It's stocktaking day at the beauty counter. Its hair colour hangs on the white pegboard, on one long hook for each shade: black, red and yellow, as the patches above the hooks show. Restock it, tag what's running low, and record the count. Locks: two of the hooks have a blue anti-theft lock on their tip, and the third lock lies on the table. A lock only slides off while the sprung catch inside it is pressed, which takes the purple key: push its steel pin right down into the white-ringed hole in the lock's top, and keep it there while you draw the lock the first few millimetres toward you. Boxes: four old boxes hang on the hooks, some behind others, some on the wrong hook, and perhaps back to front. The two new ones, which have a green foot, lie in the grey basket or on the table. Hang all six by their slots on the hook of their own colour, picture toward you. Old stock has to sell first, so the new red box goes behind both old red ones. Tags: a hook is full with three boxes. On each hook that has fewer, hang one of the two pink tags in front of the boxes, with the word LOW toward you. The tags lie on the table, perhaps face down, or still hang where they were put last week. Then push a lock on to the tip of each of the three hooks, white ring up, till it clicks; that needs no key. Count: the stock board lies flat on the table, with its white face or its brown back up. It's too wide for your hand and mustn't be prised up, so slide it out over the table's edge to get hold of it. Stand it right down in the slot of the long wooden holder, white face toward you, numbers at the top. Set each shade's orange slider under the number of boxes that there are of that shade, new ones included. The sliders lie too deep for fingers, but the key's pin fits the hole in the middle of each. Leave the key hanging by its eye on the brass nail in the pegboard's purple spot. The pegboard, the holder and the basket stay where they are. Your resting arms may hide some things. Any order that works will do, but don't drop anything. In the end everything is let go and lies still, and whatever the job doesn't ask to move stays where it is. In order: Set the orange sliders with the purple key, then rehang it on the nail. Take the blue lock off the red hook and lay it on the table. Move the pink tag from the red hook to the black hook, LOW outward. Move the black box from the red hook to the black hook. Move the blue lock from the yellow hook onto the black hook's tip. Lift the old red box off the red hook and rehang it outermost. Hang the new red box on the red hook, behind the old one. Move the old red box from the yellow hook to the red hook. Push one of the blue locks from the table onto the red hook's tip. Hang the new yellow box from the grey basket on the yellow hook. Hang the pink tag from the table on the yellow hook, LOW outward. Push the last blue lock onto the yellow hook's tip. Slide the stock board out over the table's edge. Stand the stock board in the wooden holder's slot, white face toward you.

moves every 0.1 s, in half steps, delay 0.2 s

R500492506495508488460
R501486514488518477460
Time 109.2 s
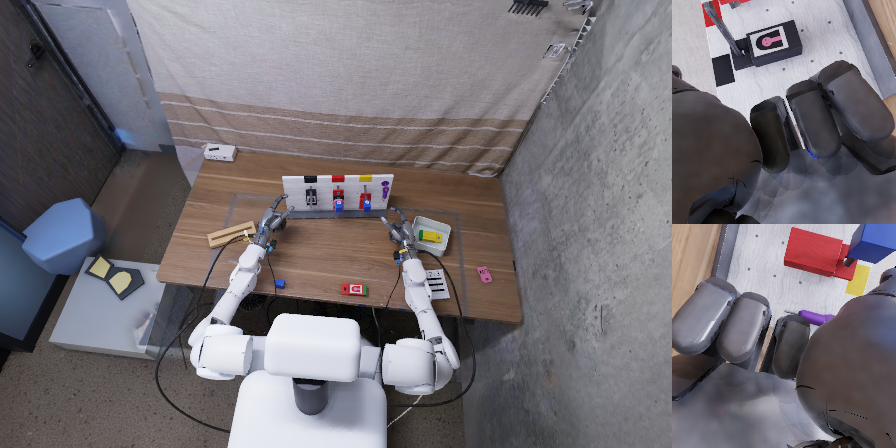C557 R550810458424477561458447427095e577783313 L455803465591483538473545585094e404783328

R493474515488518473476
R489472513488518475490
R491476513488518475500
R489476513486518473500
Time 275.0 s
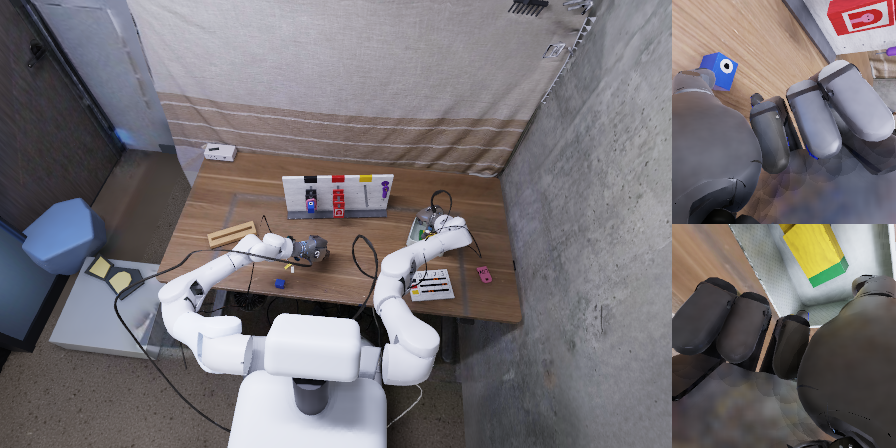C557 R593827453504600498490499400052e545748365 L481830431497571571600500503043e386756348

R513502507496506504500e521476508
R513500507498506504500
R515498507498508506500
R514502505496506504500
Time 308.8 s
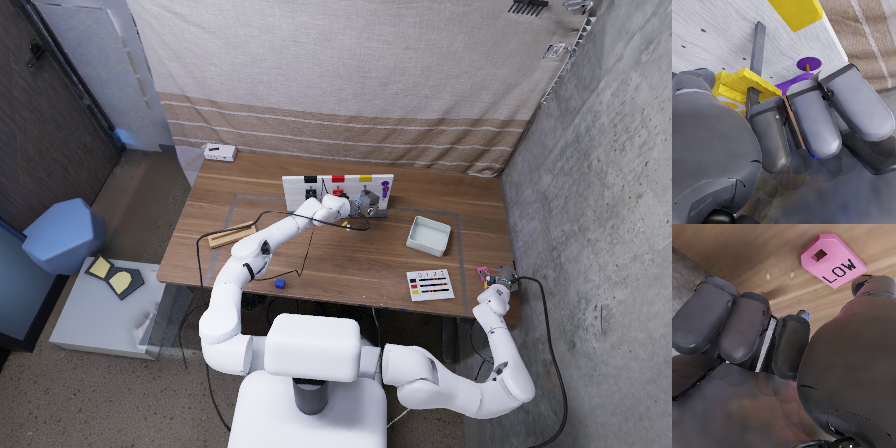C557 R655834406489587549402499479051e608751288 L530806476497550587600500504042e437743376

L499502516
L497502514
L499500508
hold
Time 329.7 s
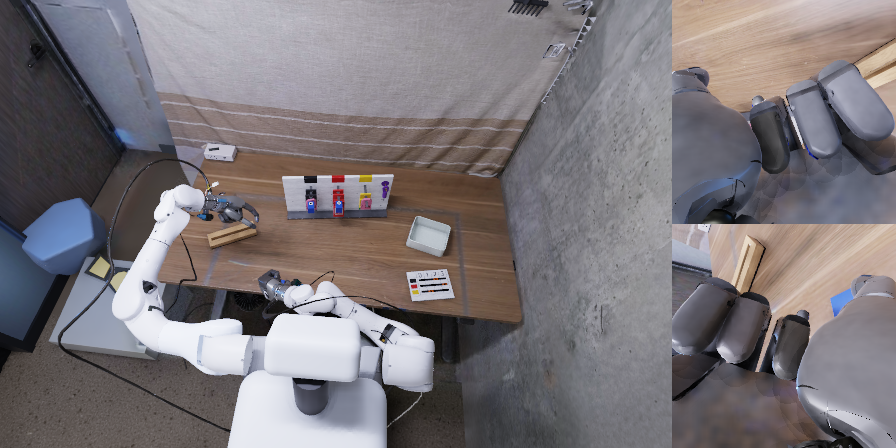C557 R445827395513570571598500482050e549787326 L425781430556568453498558581052e369736335

R498506496
R500504498
hold
hold
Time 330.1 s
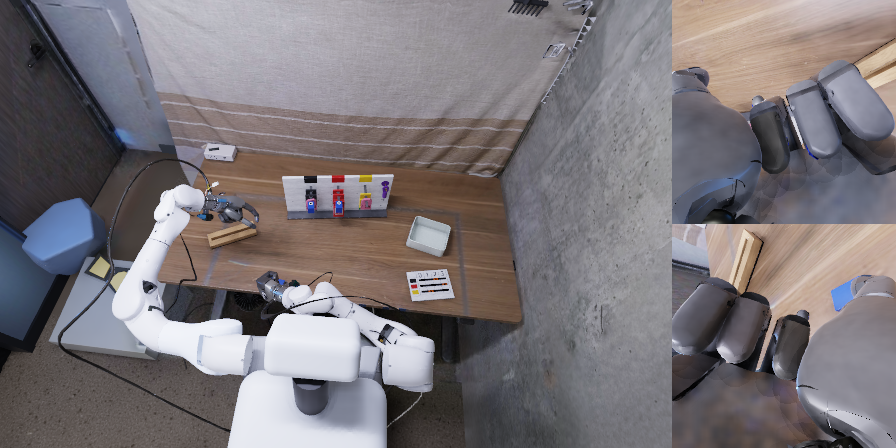C557 R444829395512570570598501482050e549787326 L425781430556568453498558581052e369736335

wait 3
R503526508500502500500
R505552516
R509562513
R509552511
R505536512
R505530512
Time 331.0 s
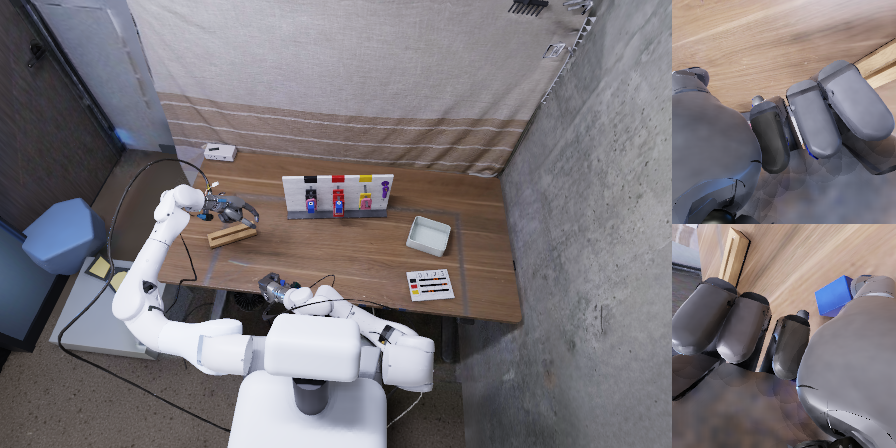C557 R444838397513571570598501482050e549787326 L425781430556568453498558581052e369736335

R505516508
R504504504
R502498504500502500460
R500498504500502500460
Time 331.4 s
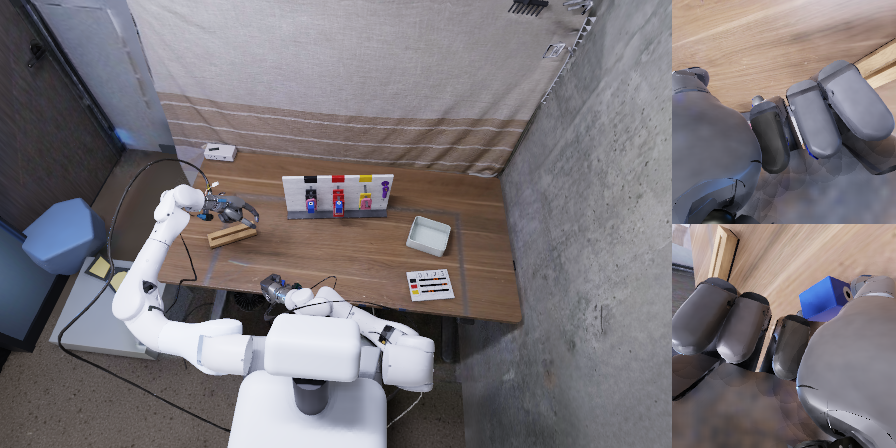C557 R445842398513571569598500481042e550787326 L425781430556568453498558581052e369736335

R500498502500500500470
R498498500500500500470
R500498502500500500470
R502474502
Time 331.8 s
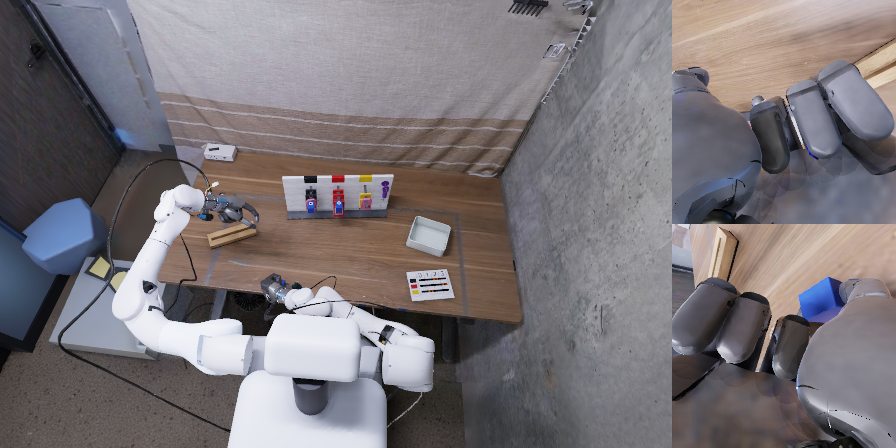C557 R445842398513571569598500481033e549787326 L425781430556568453498558581052e369736335

R502448502500500502490
R515444509493500513490
R529456512484502521490
R550470518480504524490
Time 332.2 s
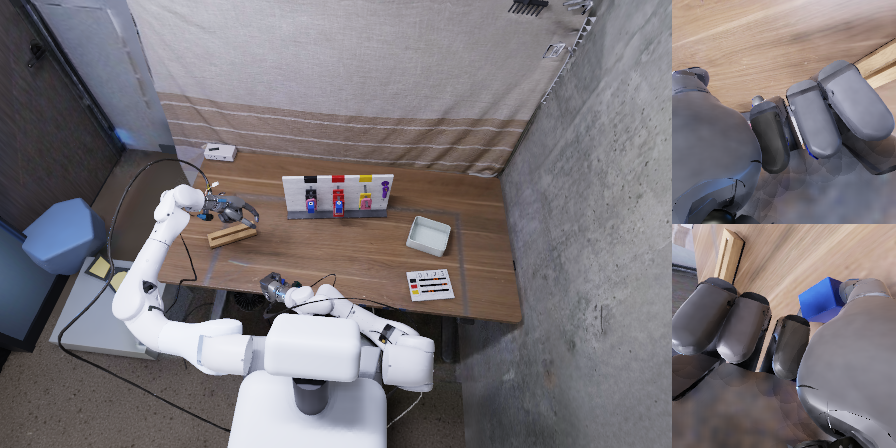C557 R445835397510574567598504482033e552787326 L425781430556568453498558581052e369736335

R551474516476502528490e564486499
R553478516476504528490e564484497
R554478524478506528490
R548476522476506530490
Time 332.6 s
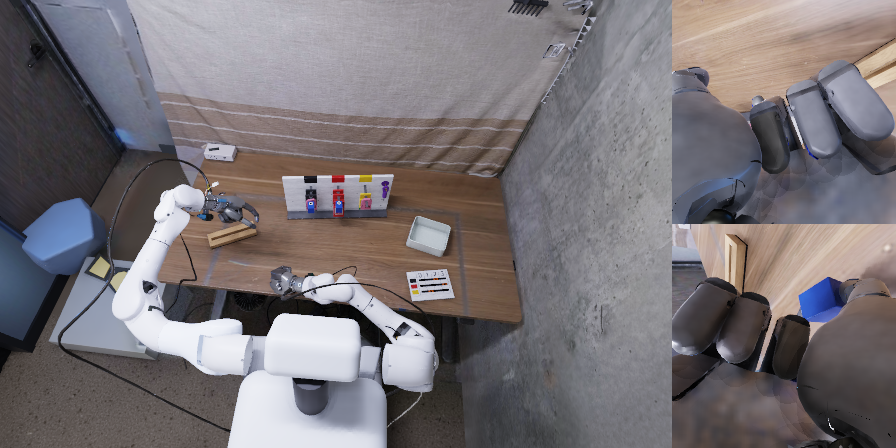C557 R454830398495585552596519479033e563785326 L425781430556568453498558581052e369736335

R550484518476506530490
R550488520478508528490
R550490518476510528490
R545488517476510530490
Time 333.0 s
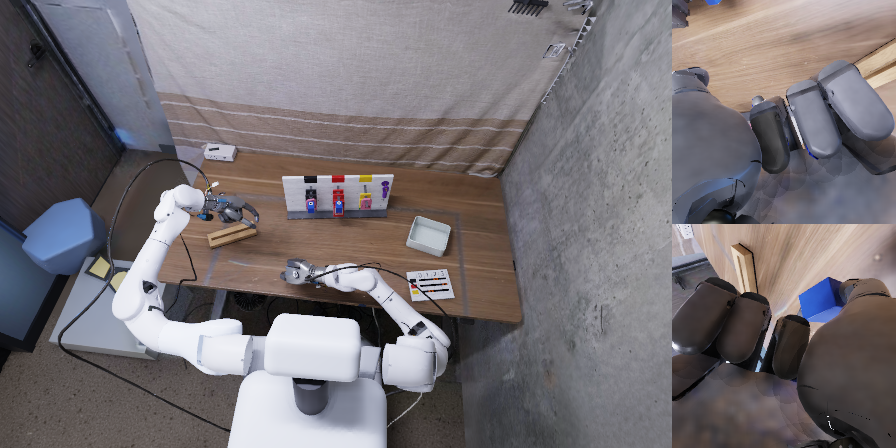C557 R463825401474590536588537470033e573782323 L425781430556568453498558581052e369736335

R547490517476510530490
R545492517476510530490
R545494517478510530490
R545494515478512528490
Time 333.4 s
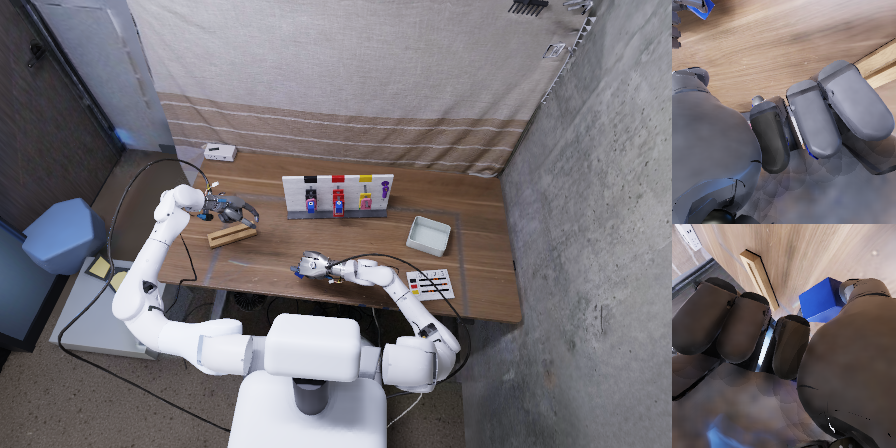C557 R469821403457587524577549460033e578780321 L425781430556568453498558581052e369736335

R545496513476512528490
R541496511476512530490
R541496511476514530490
R541496511478514528490
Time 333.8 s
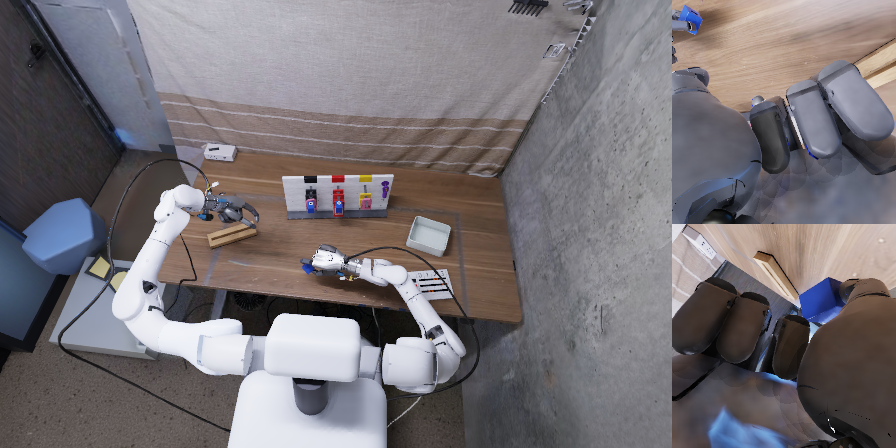C557 R477818406439578515561558446033e580780319 L425781430556568453498558581052e369736335

R539496511478514528490
R539496511478514530490
R537498509478516530490
R535498509476516528490
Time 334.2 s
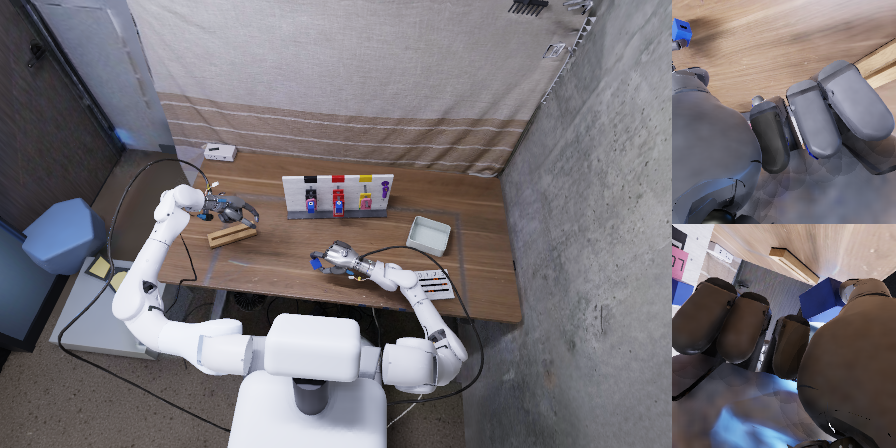C557 R485815409423563510539559430033e581780316 L425781430556568453498558581052e369736335

R531496508476516528490
R533494510478516528490
R531496508478518530490
R531496508478518530490
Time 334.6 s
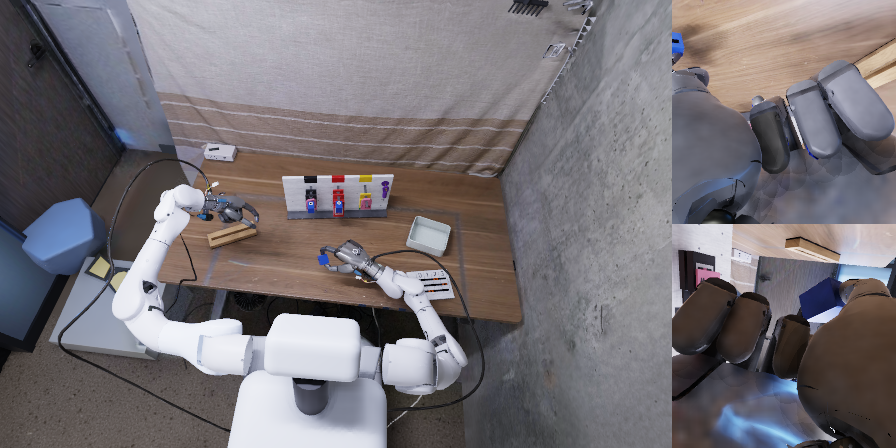C557 R491812411414549510521554419033e580782312 L425781430556568453498558581052e369736335

R529496508478518528490
R529496510478518526490
R527496510478518526490
R527496510478518528490
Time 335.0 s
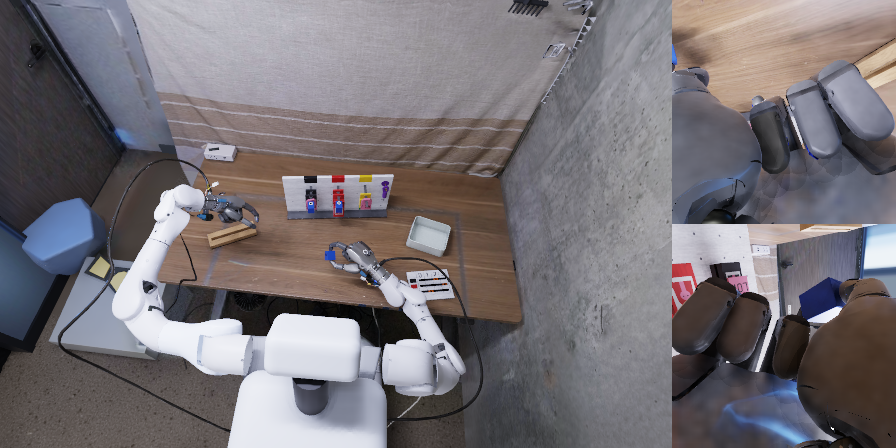C557 R497810414407532516499543410033e578784307 L425781430556568453498558581052e369736335

R525494510478518528490
R525494510476520526490
R523492508476520526490
R523492506478518526490e495504458
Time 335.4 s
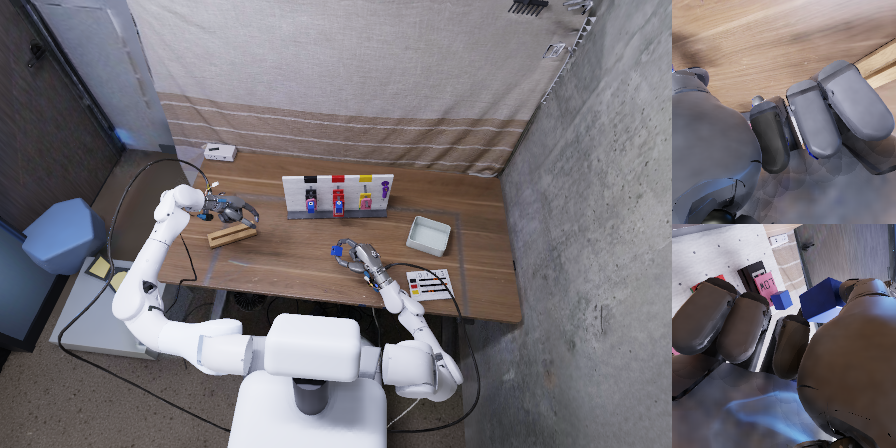C557 R503808417405517526479525406033e576786300 L425781430556568453498558581052e369736335

R523492508478518524490e495504460
R519492511476518524490
R519490511476518526490
R519488511476518524490
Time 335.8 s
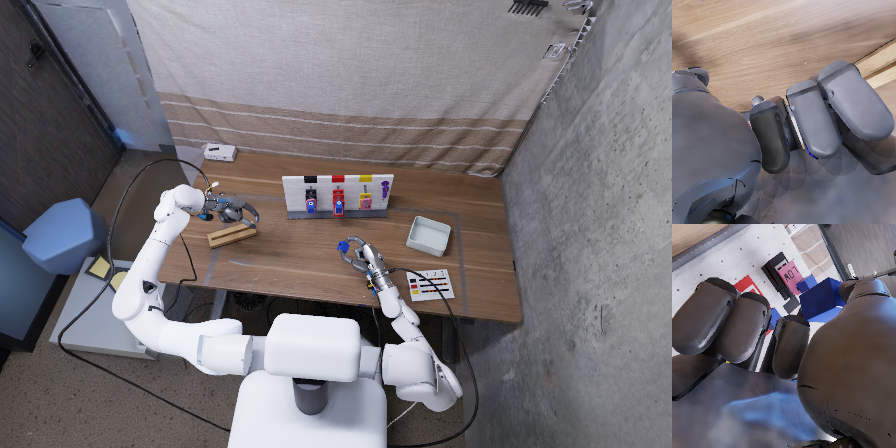C557 R509806420408503539461501408033e574787291 L425781430556568453498558581052e369736335

R521490512476518524490
R521488512476518524490
R521488512474518524490
R519486515474516524490
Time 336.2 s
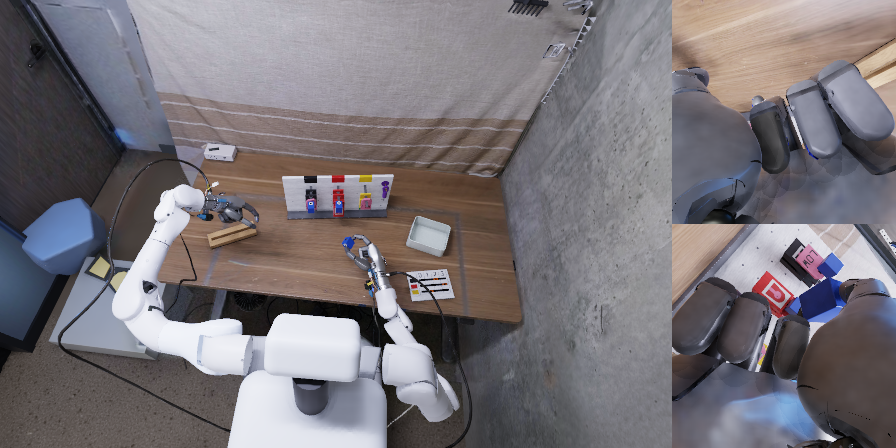C557 R513805423413497549452479415033e571788285 L425781430556568453498558581052e369736335

R519486517474516524490
R521486516474516524490
R521484516474514524490
R522484520474514522490
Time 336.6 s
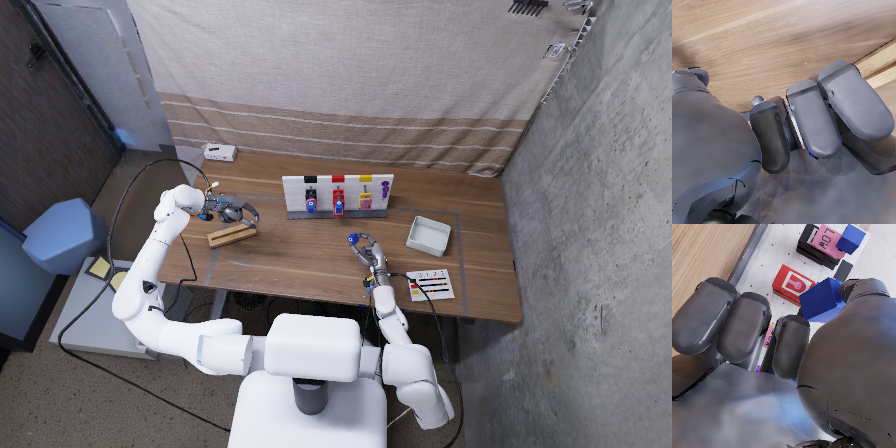C557 R517804427421493562449451429033e566789281 L425781430556568453498558581052e369736335

R522484522474514522490
R522482524474512524490
R522480526472510524490
R524480528472510522490
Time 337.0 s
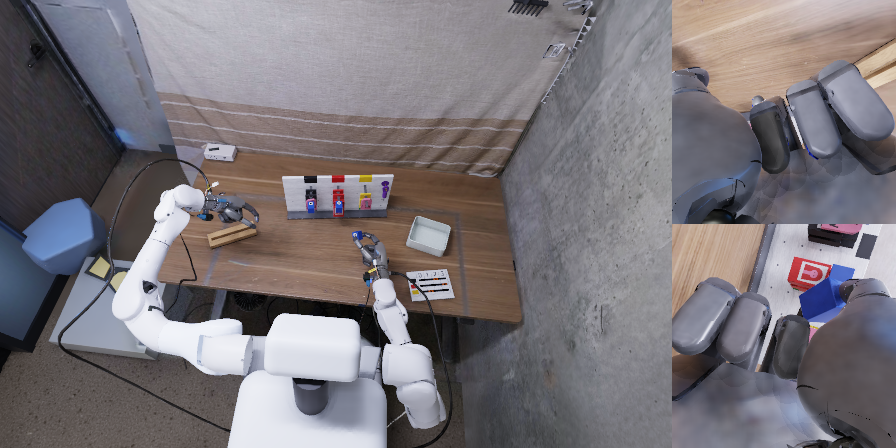C557 R521803430428494569453431445033e561791283 L425781430556568453498558581052e369736335

R526478532474508522490
R526480532474506522490
R531482534472506524490
R529484538472502524490
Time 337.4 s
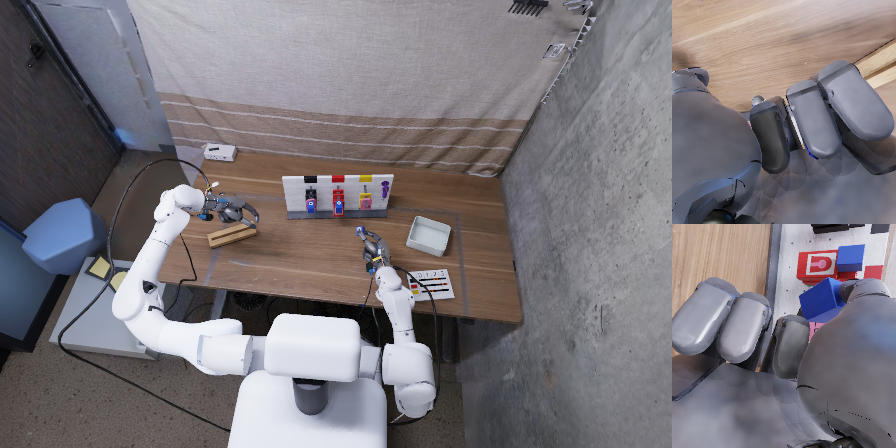C557 R524802435432498573464414464033e555793294 L425781430556568453498558581052e369736335

R531488540474500524490e487488599
R531490540474500526490e500480602
R531494540472498526490
R525496544474494526490
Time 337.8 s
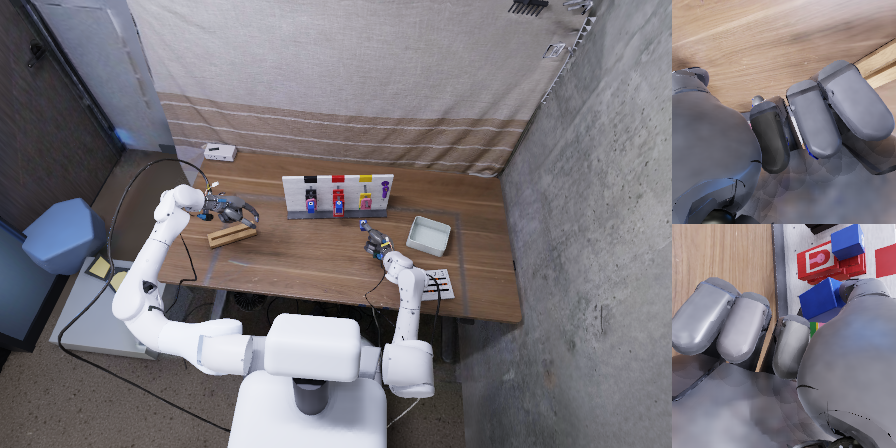C557 R527800441431500572482403483033e552791312 L425781430556568453498558581052e369736335

R521500545480492524490
R520506531485494513490e558470546
R510508523492498505490e544478525
R504504522
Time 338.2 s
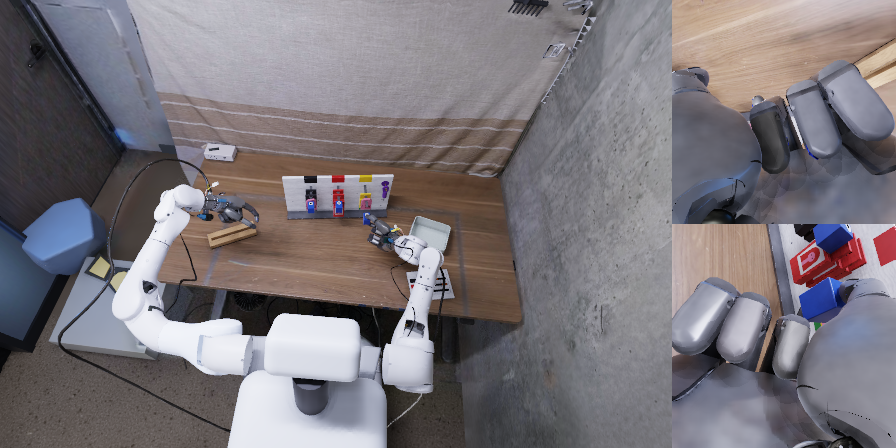C557 R530800448427499568499400498033e557785326 L425781430556568453498558581052e369736335

R497502518498498502490
R497500518e533484512
R501500518e541484507
R501506514498500500490
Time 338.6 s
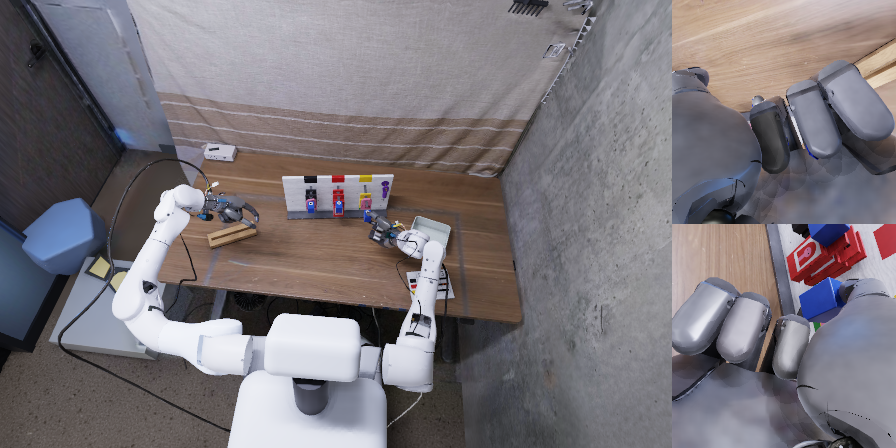C557 R530800452427499568500400499033e563782330 L425781430556568453498558581052e369736335

R495504514
R499500510
R500498506e528488502
Re528490500
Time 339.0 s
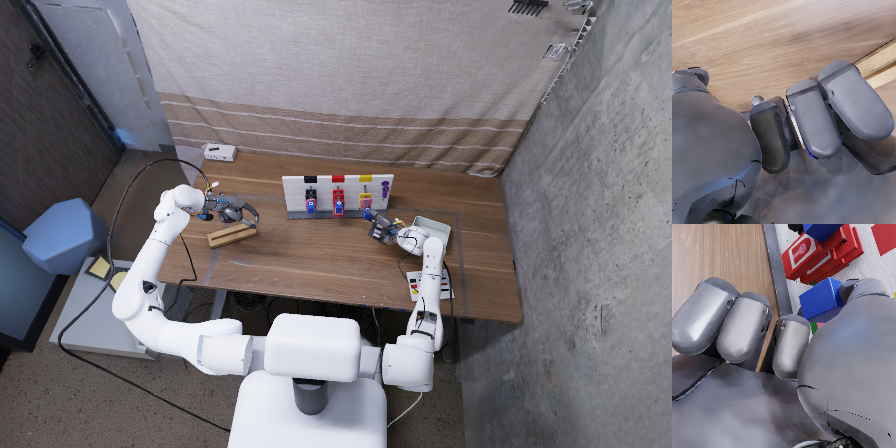C557 R530800454427499568501400499033e568780331 L425781430556568453498558581052e369736335

R502506500
hold
hold
hold
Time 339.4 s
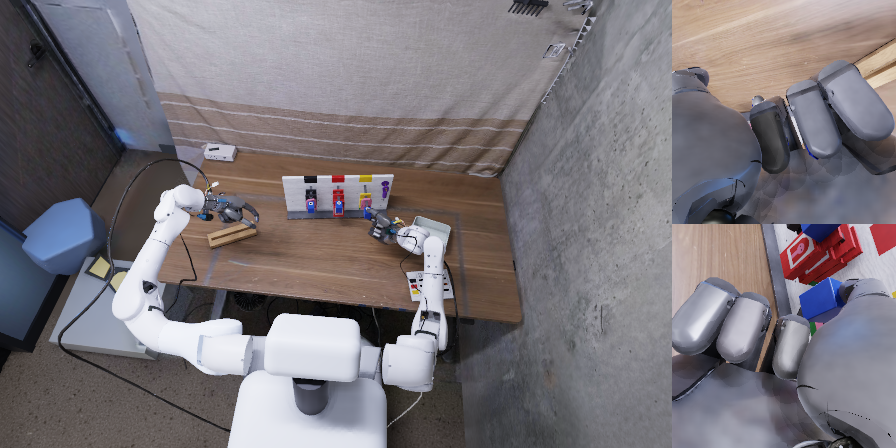C557 R530800454427499568500400500033e570779331 L425781430556568453498558581052e369736335

hold
R500498504
R501498510
R501498512e525482510
R503500512e531480508
R502504506
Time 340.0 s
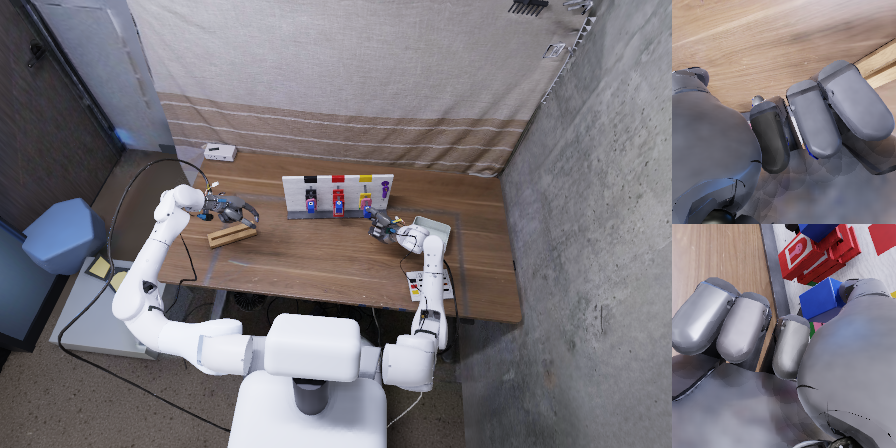C557 R530799456427499568501400499033e571778331 L425781430556568453498558581052e369736335

R496504502
hold
hold
hold
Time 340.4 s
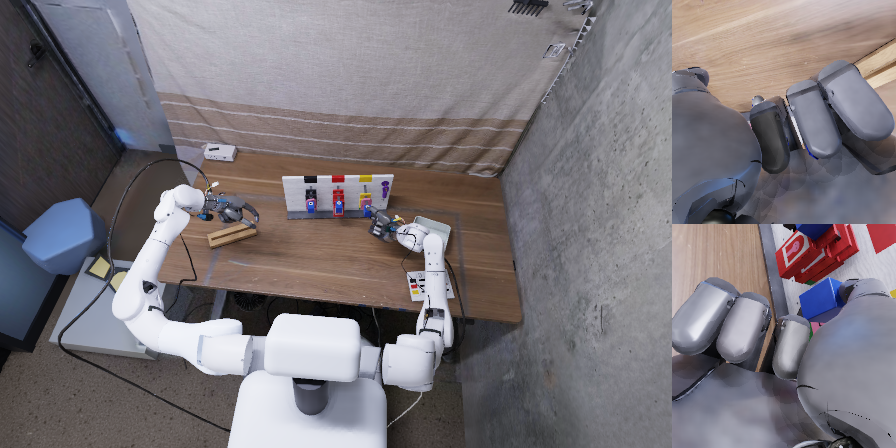C557 R530800457427499568501400500033e574776332 L425781430556568453498558581052e369736335

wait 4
R500500506
R501500510
R499498514
R499500516e517482515
R497500518e519480515
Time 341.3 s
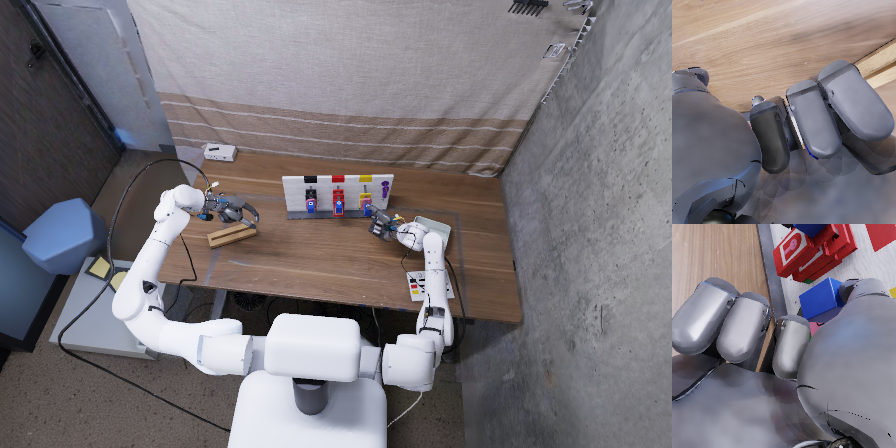C557 R531800458427499568500400500033e575775333 L425781430556568453498558581052e369736335

R499500516
R499498512
R499498510
R499498514
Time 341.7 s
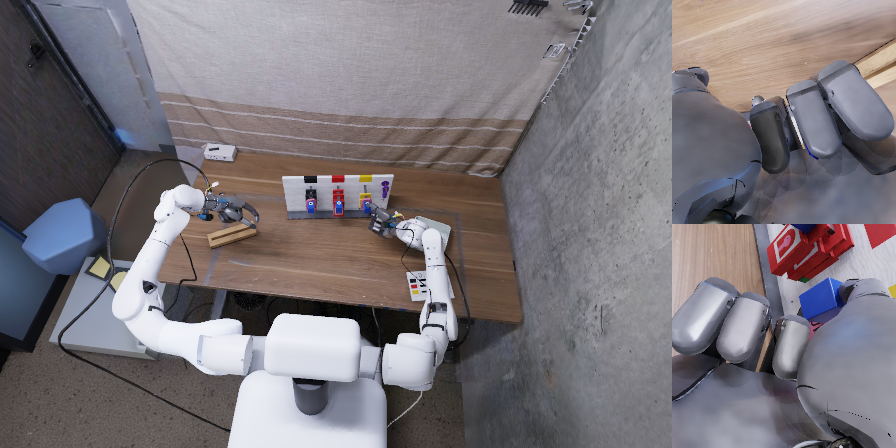C557 R530800462427500568500400500033e576773336 L425781430556568453498558581052e369736335

R499498512
R499498508
R500500504e506492504
R500498500e508494501
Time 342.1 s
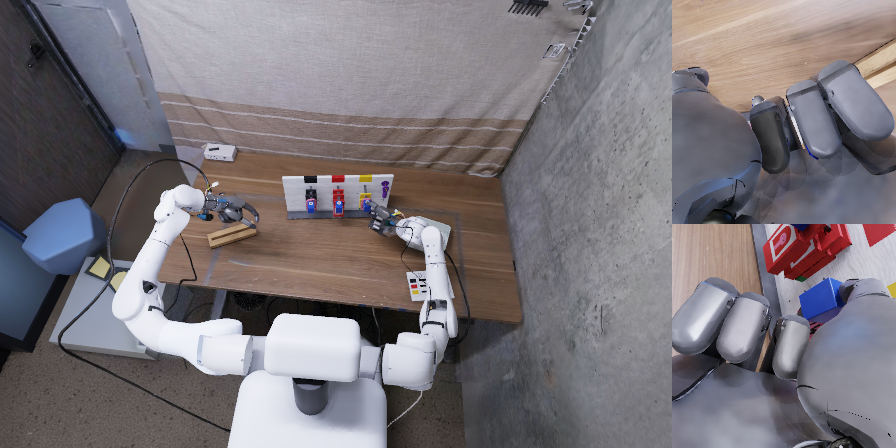C557 R530800463426499568500400500033e577772337 L425781430556568453498558581052e369736335

R500500496
R500500494
R499500492
R500500494
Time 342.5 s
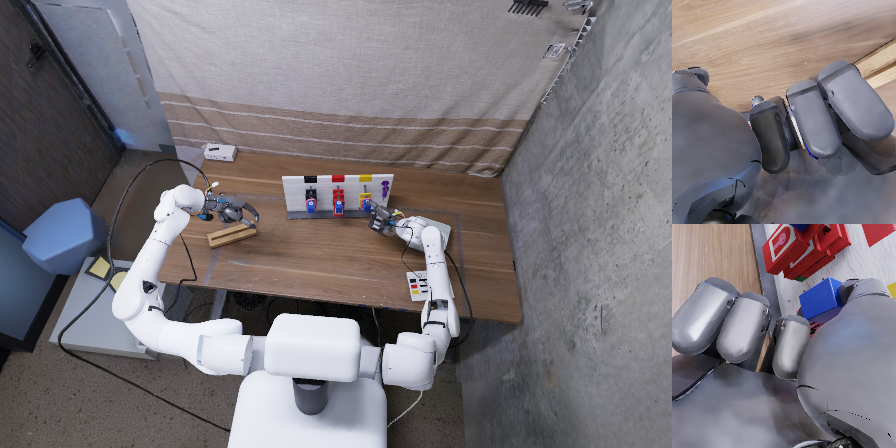C557 R530800463427499568500400499033e578771337 L425781430556568453498558581052e369736335

R500500494
R500500496
hold
hold
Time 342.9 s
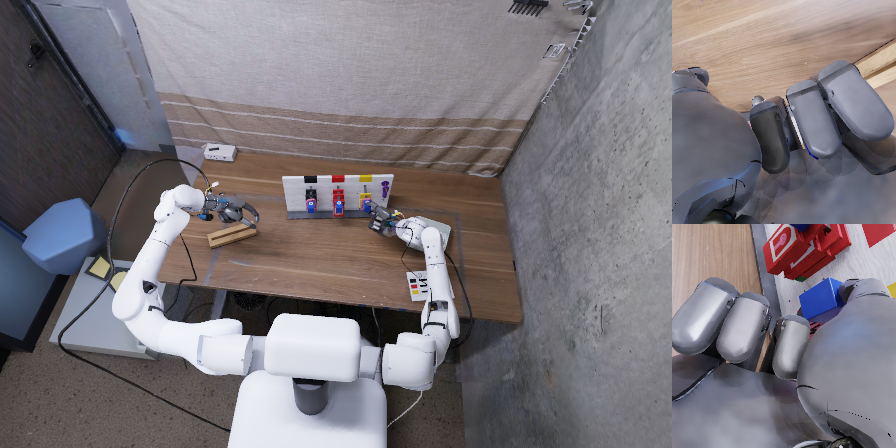C557 R530800462427499568500400499033e578772336 L425781430556568453498558581052e369736335

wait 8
R500500496498498500520
R500500496498498500520
R500500498500498500517
hold
hold
hold
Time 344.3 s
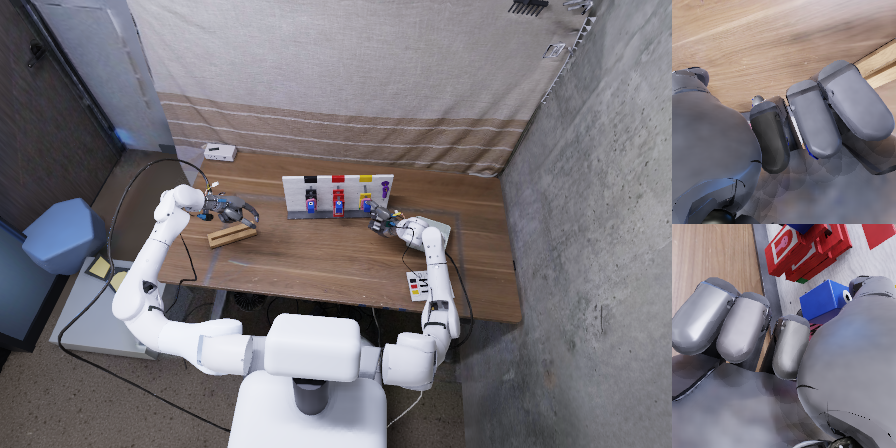C557 R530800462426499567501400500047e579772335 L425781430556568453498558581052e369736335

hold
R515500487
R530500474
R537502465
R535504463
R535512455503486492531
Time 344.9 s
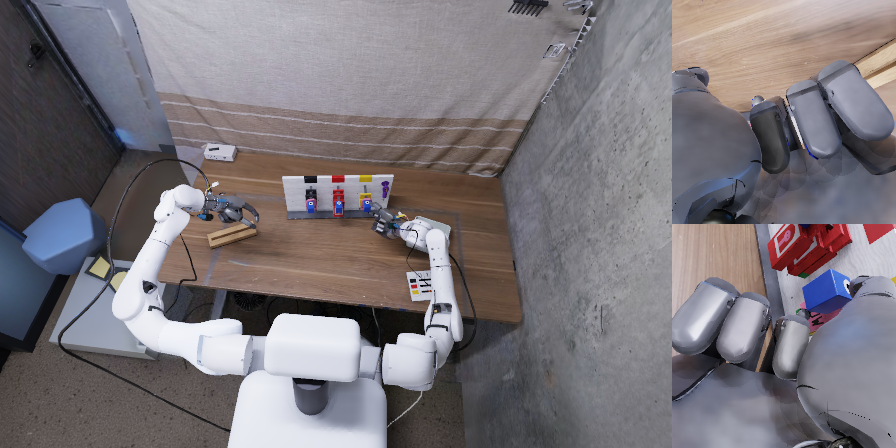C557 R535800458426500568500400500047e582771333 L425781430556568453498558581052e369736335

R536520447507474483531
R538524445508468479513e570448475
R530526446506466479500e569442479
R530530450506468477500
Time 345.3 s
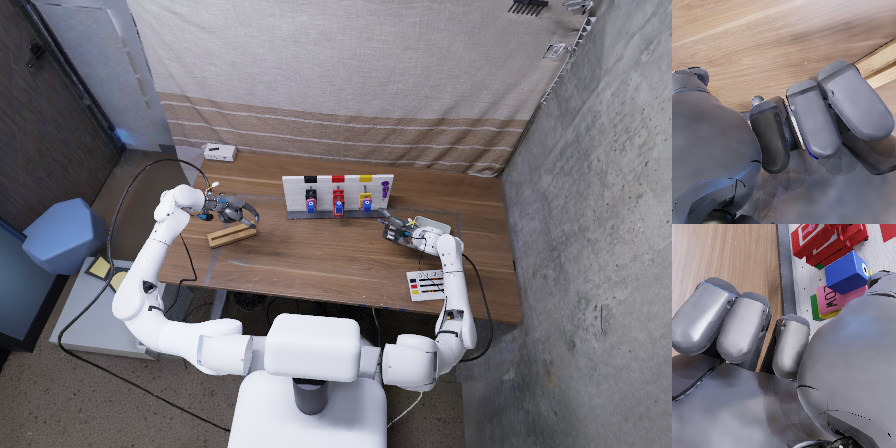C557 R544803448416505554490401493077e592765327 L425781430556568453498558581052e369736335

R529524454508468479500
R531524454508466479500
R531524456506466479500
R529524458507466481500
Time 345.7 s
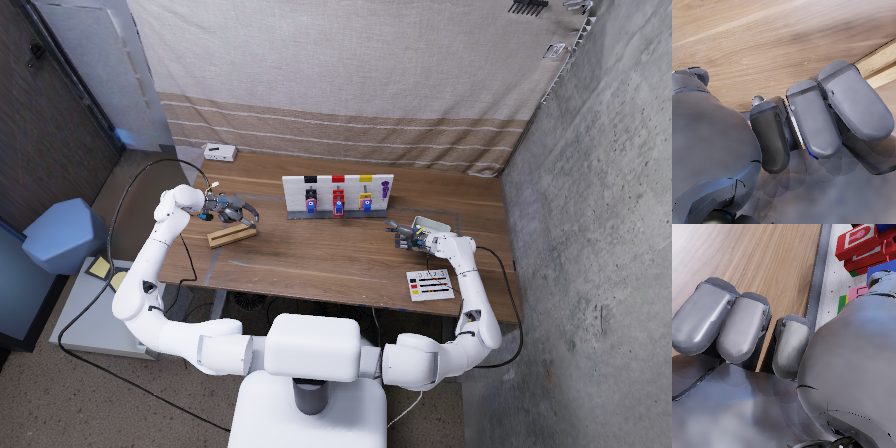C557 R551807440408515536478404484077e601757324 L425781430556568453498558581052e369736335

R529524458509468481500
R533526459508468479500
R533526459506468479500
R531522464507468481500
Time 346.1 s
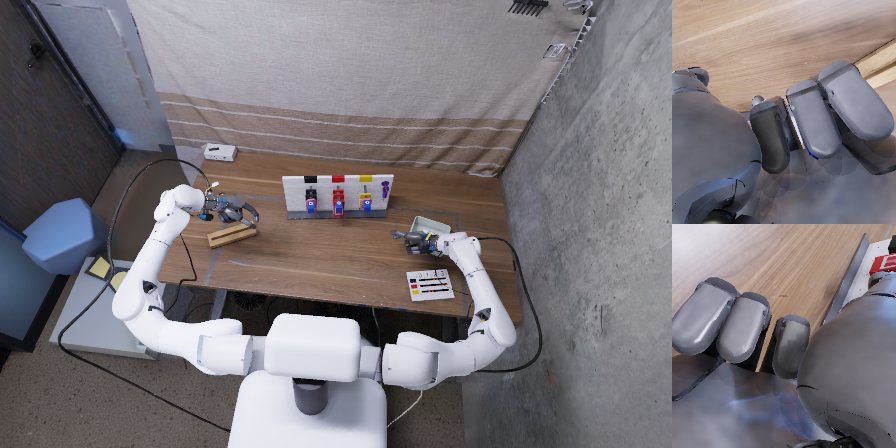C557 R559813430405529513468410470077e606749322 L425781430556568453498558581052e369736335

R534524465507468481500
R536524467509468481500
R536524469509468481500
R536524469506468479500
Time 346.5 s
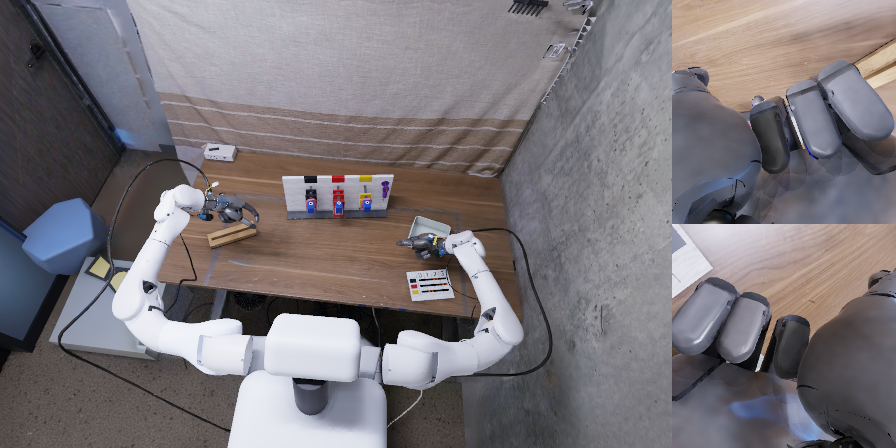C557 R565817425409541495465416458077e608745321 L425781430556568453498558581052e369736335

R536522471506468479500
R536522475509468481500
R538522475509468481500
R538524475508470479500
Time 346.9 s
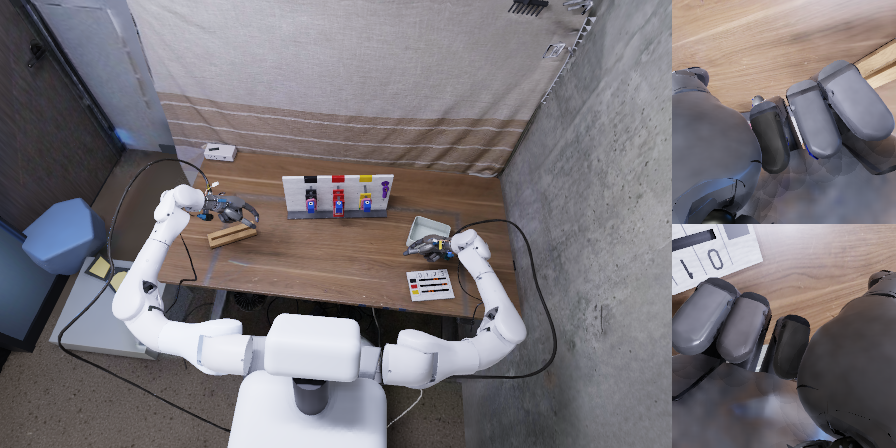C557 R573821419419555478464425445077e609743321 L425781430556568453498558581052e369736335

R539522479508470479500
R537522479507468481500
R537522481507468481500
R535522483509468481500
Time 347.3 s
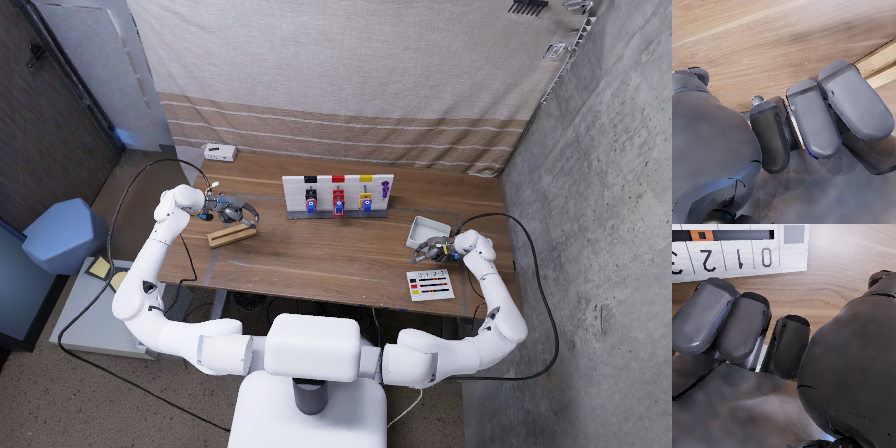C557 R582826414436568465467434432077e609743321 L425781430556568453498558581052e369736335

R535522483509468481500
R519514491503482490500
R516512495503486492500
R519514493505480488500
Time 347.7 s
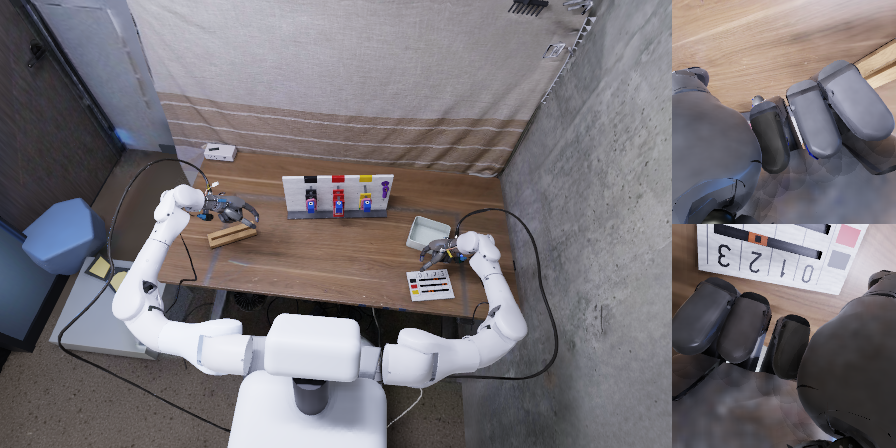C557 R588830411452577458474441423077e609742323 L425781430556568453498558581052e369736335

R521514492505480488500
R510506497504490494500
R508506499502492496500
R510508497502488494500
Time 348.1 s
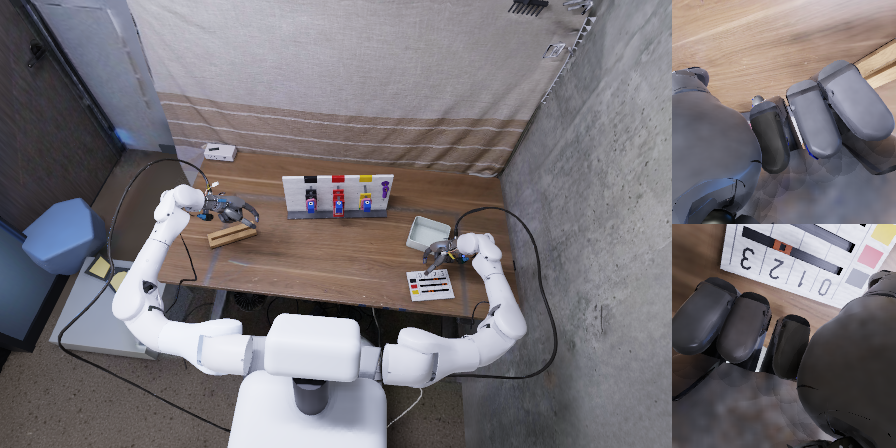C557 R592832410463581455479446419077e608742323 L425781430556568453498558581052e369736335

R510508497504488494500
R510506497504490494500
R512508497502490494500
R514508497502490494500e496510500
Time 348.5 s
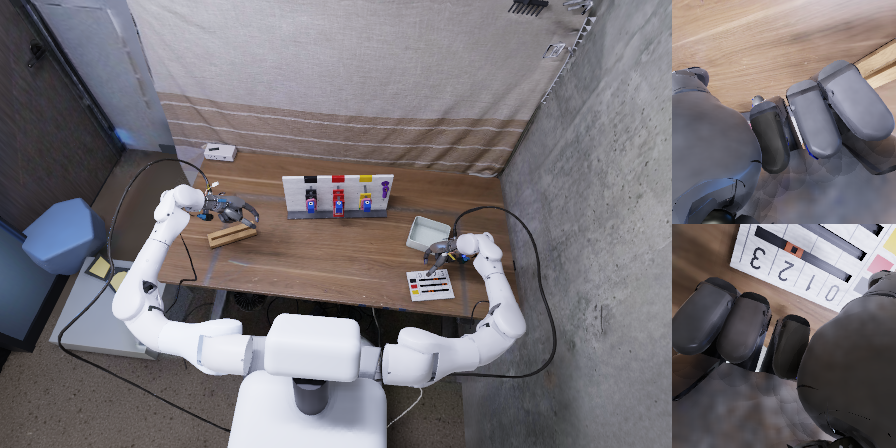C557 R594833410470584455483449416077e608743324 L425781430556568453498558581052e369736335

R506504500502494496500
hold
hold
hold
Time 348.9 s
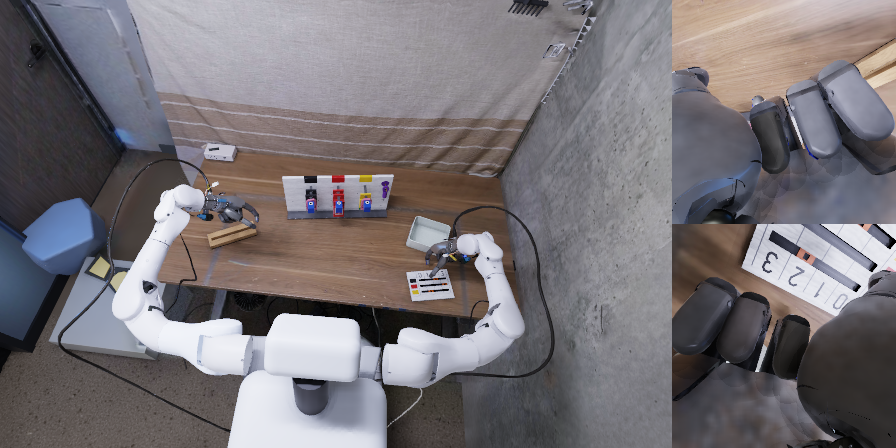C557 R596834410475585454485450415077e608743324 L425781430556568453498558581052e369736335

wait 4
R498514498
R496526494
R495532490
R497534488
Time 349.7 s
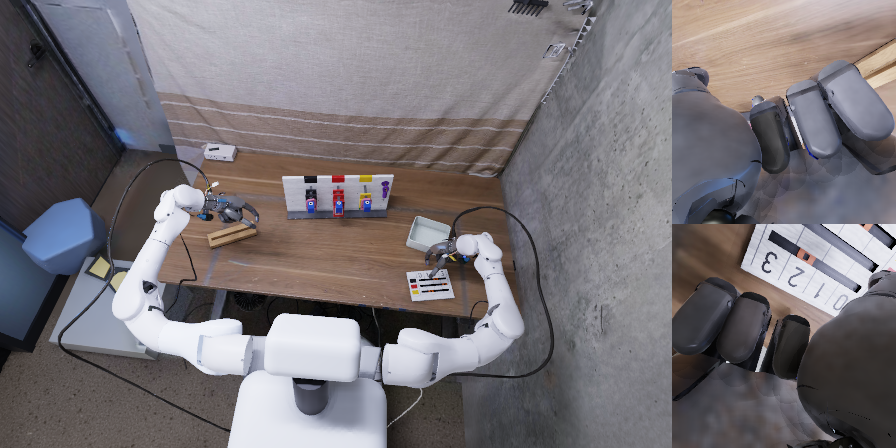C557 R596836410475585455485450415077e607744324 L425781430556568453498558581052e369736335

R499522488
R499510486
R501504484
R500504480
